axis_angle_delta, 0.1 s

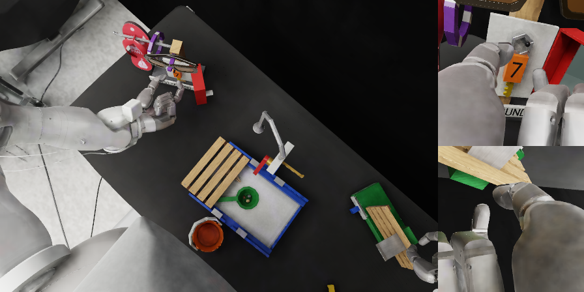R 535 -359 196, 10 26 -96, -94 34 0, 14, tips -39 -87 192, -35 -106 191, -19 -80 96, 0 -82 92, 20 -87 81. L 447 385 126, 92 33 22, 40 -77 -50, 31, tips -44 80 196, -41 118 197, -17 78 100, 1 80 93, 21 83 84. Camera 261 25 998, 15 14 -98, 68 -73 0

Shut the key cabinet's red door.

right rotation: 0.90 -0.05 0.44 0.1; gripper: 1.7; thumb: 0.0 -0.1 0.0; index: 0.0 0.1 0.0; little: 0.0 0.0 0.0
left position: -0.3 -0.1 0.0; rotation: 0.76 0.60 -0.23 0.2; gripper: 3.4; index: 0.0 0.0 0.0; ring: 0.0 0.0 0.0
